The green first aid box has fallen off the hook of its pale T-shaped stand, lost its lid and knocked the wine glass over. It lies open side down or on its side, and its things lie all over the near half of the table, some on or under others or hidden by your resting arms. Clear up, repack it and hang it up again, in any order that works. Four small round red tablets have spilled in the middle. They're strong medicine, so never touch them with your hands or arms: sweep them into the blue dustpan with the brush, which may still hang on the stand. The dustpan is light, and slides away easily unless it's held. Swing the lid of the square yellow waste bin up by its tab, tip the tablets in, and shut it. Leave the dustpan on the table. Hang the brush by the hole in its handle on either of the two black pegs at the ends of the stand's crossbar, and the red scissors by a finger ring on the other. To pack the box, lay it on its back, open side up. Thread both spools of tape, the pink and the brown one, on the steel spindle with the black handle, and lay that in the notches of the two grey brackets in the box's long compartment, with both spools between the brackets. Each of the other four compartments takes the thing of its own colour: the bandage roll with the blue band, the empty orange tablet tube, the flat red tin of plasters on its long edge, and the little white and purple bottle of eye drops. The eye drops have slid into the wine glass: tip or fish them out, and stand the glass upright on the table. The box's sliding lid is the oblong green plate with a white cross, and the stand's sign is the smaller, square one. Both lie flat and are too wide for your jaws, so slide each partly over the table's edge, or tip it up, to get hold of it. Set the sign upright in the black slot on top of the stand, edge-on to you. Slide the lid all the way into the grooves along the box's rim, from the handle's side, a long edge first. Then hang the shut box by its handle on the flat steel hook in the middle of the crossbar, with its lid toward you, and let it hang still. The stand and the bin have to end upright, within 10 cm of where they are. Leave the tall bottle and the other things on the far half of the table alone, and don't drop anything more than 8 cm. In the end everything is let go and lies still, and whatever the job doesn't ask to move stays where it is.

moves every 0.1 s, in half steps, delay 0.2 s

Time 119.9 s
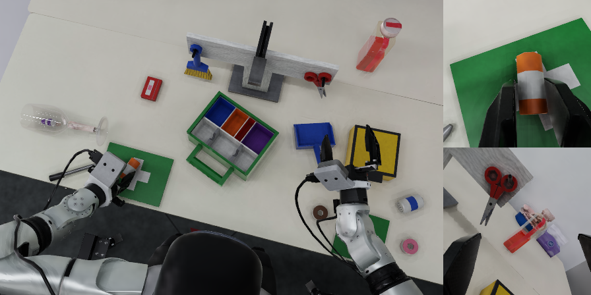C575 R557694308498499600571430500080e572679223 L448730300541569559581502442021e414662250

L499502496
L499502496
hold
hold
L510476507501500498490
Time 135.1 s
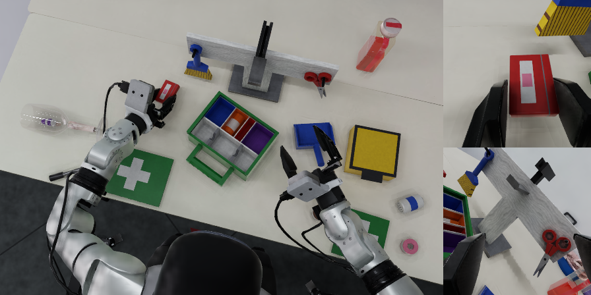C575 R526690302446500584565436541072e572679225 L475718338560536571580472446035e429694265

R439494467499468504500 L586410437504540439490
R470498481499484502500e496512501 L586416430502540439490
R490502493 L583422425501540437490
R495498497 L578424422499538438490
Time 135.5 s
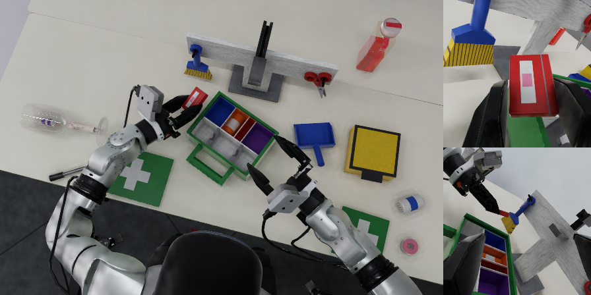C575 R516689297432499573558438553072e571680227 L489706329582513556555452431035e430696263

R498498499 L570434422495536439490
L567444421492536442490
L557458428490530449490
L545466438490526457490
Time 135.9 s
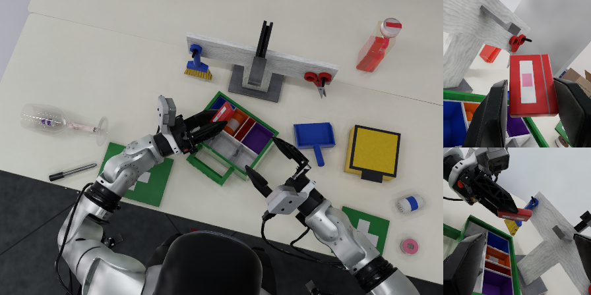C575 R516689297431499573557438553072e571681227 L503695315591483536518437424035e434701261

L525480462493516475490
L511488480496508487490
L502496493
L501496496
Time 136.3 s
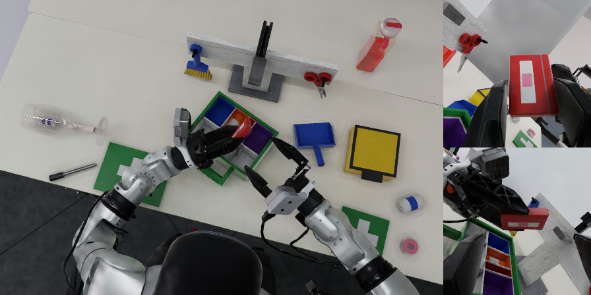C575 R516689297431499572557438553072e571681227 L508691308591468528499433426035e438704259

L501498496
hold
hold
hold
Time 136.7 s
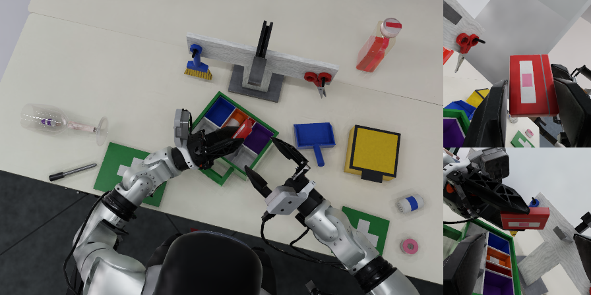C575 R516689296431499572557438553072e571681227 L508691308590467528498433426035e438704259

hold
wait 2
R486500516501496496500
R475500528502492493500
R474504532502492491500
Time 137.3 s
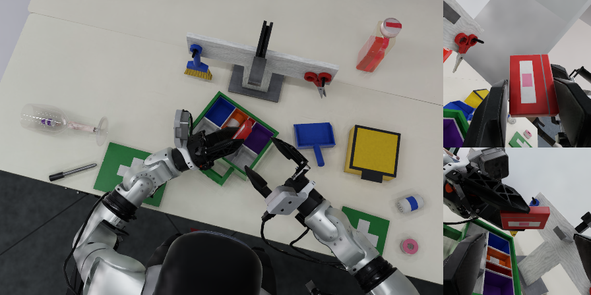C575 R515688297430498572557438554072e571682228 L508690307590467528497432426035e438705259

R482514526498496492500
R485512521
R486508518
R488506516499500498500
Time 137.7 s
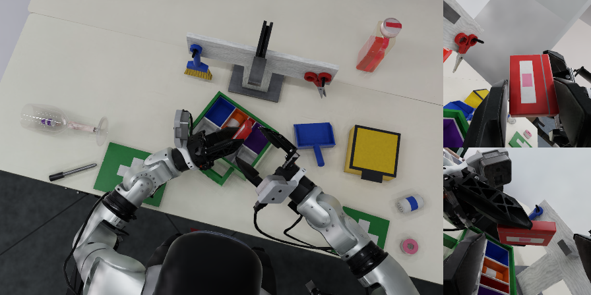C575 R510688302427500569552435555072e569685233 L508690307590467528497432426035e438705259

R491504513
R491502513
R489502513
R489502513
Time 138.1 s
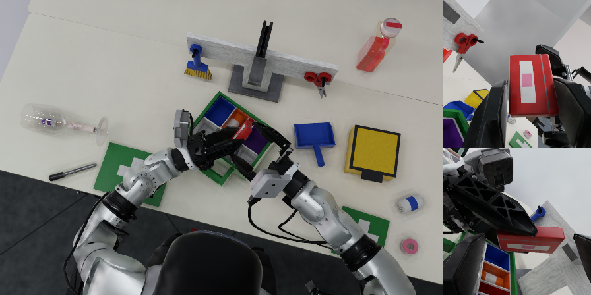C575 R508689304427500568552435556072e567686236 L508690307590467528497432426035e438705259

R496504507499500498460
R499502504501500498460
R501500502501500498460
R501500502501500498460
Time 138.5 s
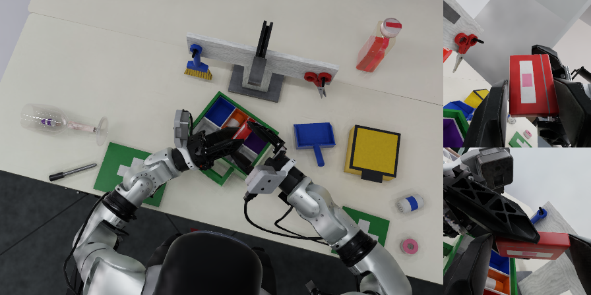C575 R507689305427500568552435556054e567687238 L508690307590466528497432426035e438705259

R501500502501500498460
R501500502501500498460
hold
hold
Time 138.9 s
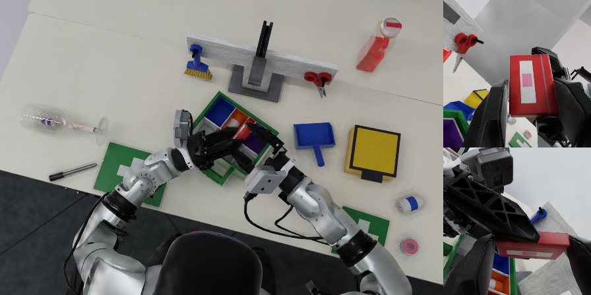C575 R507689305427500568552435556054e567687238 L508690308590466528497433426035e438705259

hold
hold
R511518518481502497490 L500500500501500502514
R520536534462504496490 L500500500501500502514
R523552545444506499490 L481508493500502500512
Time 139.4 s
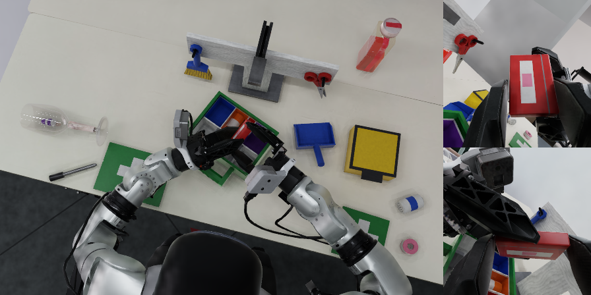C575 R506689306426501568550434556054e566686239 L508690308590467528498432426036e437704259

R522558550437510503490 L459510487
R525566551433514504490 L440512477
R536570556430520501490 L432508473505504495500
R543570550433524498490 L454494477508506492500
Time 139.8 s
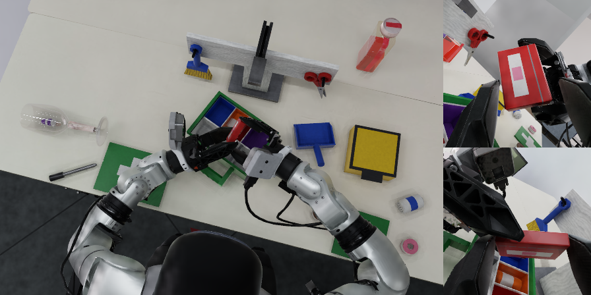C575 R503694311421522557545458579054e564684246 L501697307591473532504429429050e434703256

R545568543437524497490 L481480483509506489500
R501532510453504509490 L493496506
R497520511459504509490 L495500505
R499512504475504507490 L495500505
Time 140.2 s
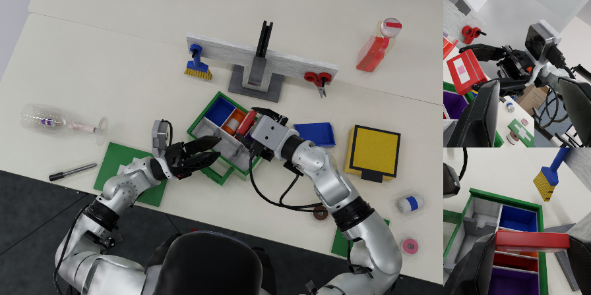C575 R510705318430543557554481582054e562683251 L498695304590467526496432427049e431702253

R496504501487502506490 L495500505
R496496499497500505490 L497502505
R496494499 L497502503
R494490500
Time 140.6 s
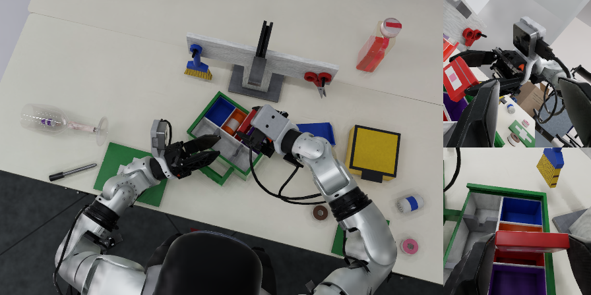C575 R511707319431549553557490582054e560682254 L497694304590466527497433426049e431702253

R492490500
R494492500
R496492499
R496492501
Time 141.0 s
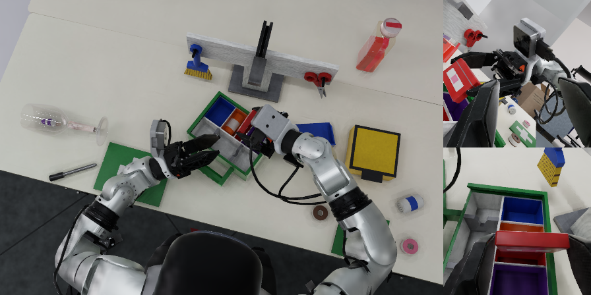C575 R511707318430549553557492582054e560682254 L497694304590466528497432426049e431702253

R498496501
hold
hold
hold
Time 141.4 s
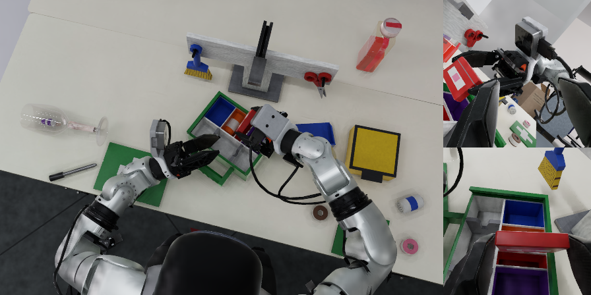C575 R510706318430547553556492582054e560682254 L497695304590466528497432426049e431702253

hold
R500506500501502502490
R500512500501504504490
R500516500504506505490
R500512500503504503490
R500512500
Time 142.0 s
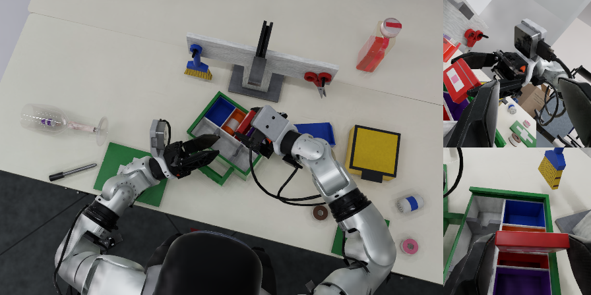C575 R510708318430546554558493581054e560683254 L497695304590466528498432426049e431702253

R498514501
R500520500
R502516499
R501518498
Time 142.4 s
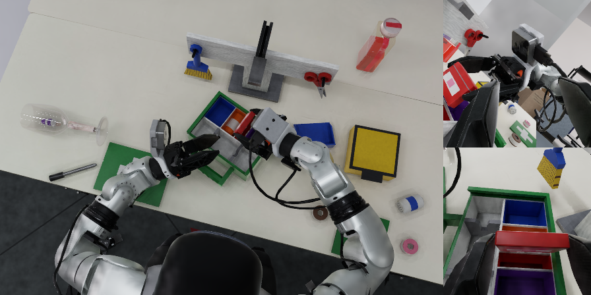C575 R510709319429544555559493581054e560684253 L497695304590466528498432426049e431702253

R501520498
R501524498
R499524498
R499524496
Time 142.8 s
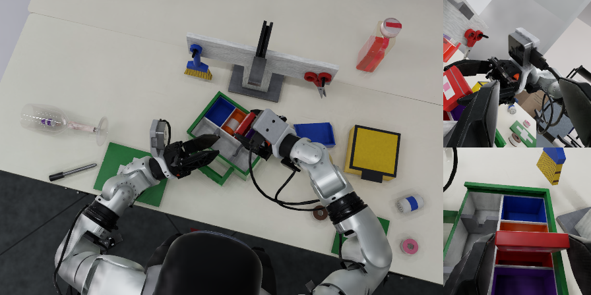C575 R510712319430544556559493580054e559686253 L497695304590466528498432426049e431702253

R499522496
R501516496
R499512496
R501512496
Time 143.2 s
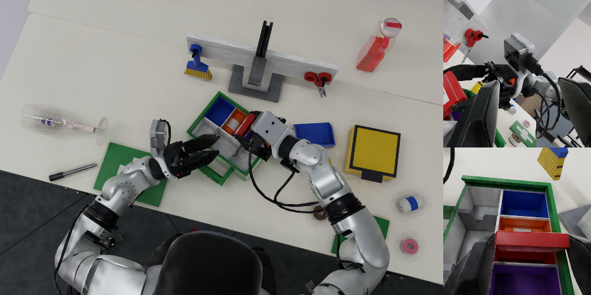C575 R510713319429543556559492580054e559686252 L497695304590467528498432426049e431702253

R501512496
R501512496
R501512496
R501512496
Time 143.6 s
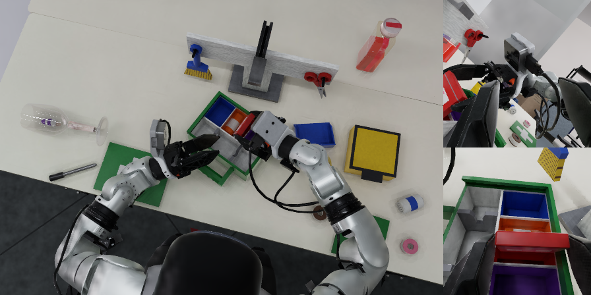C575 R510713319429543556559492581054e559687253 L497695304590467528498432426049e431702253

R500500500500500500490
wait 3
R499492498
R499482498
R501474496
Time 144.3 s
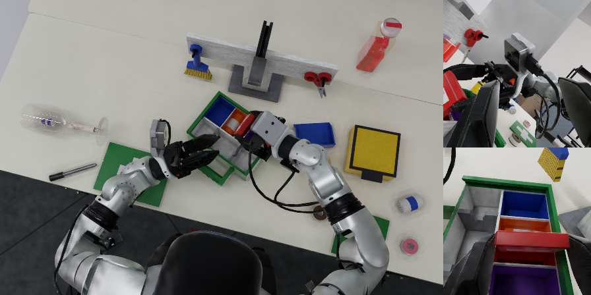C575 R510713319429543556559492581054e559686252 L497695304590467528498432426049e431702253

R501466498498500501490
R498458501
R498458501
R499470502
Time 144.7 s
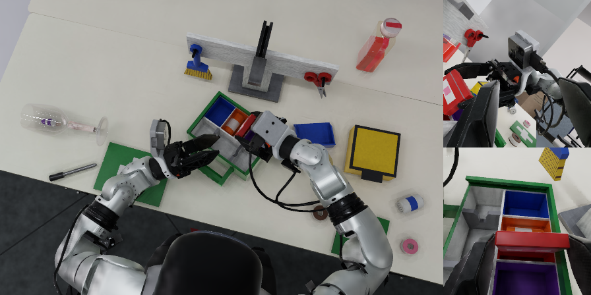C575 R510710318430546555558492581054e560685252 L497695304590467528498432426049e431702253

R499478502
R499484504
R499484502
R499484504
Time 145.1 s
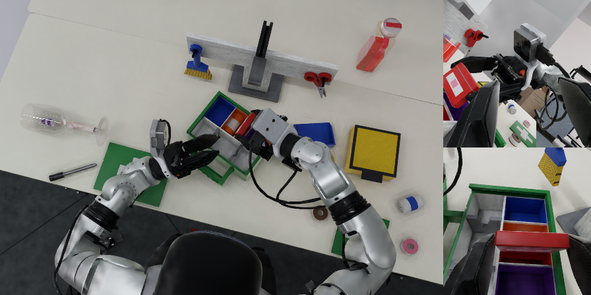C575 R510708318430546554558493581054e560683253 L497695304590467528498432426049e431702253

R499484504
R501488504
R501494502
hold
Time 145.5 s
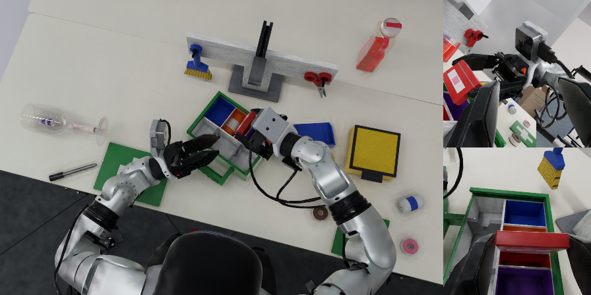C575 R510707318430545555558493581054e560683253 L497695304590467528498432426049e431702253

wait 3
R500506500492502488490
R500512500487504475490
R501522498480506464490
R502532493475506463490
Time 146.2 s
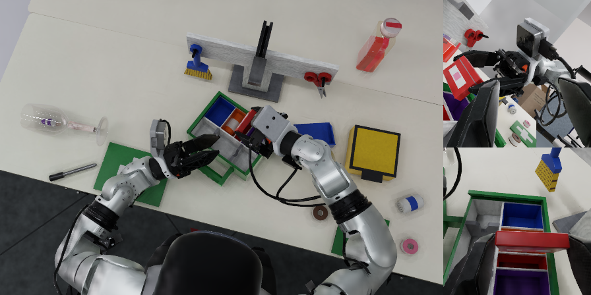C575 R510705319433549555559490580054e560681255 L497695304590467528498432426049e431702253

R504528493481504476490
R506522492489502489490
R507516496495502495490
R504510499
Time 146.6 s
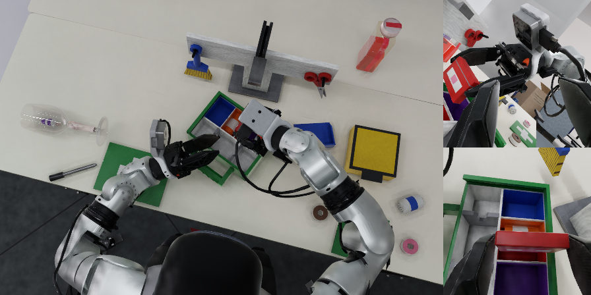C575 R510708318442563551558489580054e558677259 L497695304590467528498432426049e431702253

R503510497
R504508499
R502506499
R502504499
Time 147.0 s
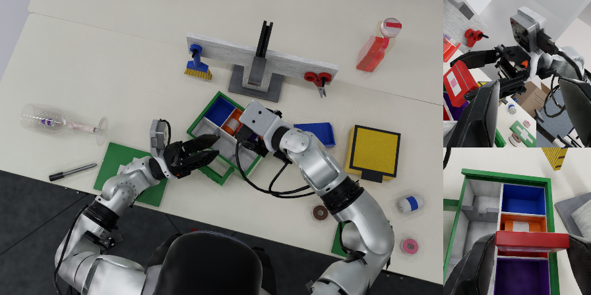C575 R510708318443564551559489580054e558677259 L497695304590467528498432426049e431702253

hold
hold
hold
hold
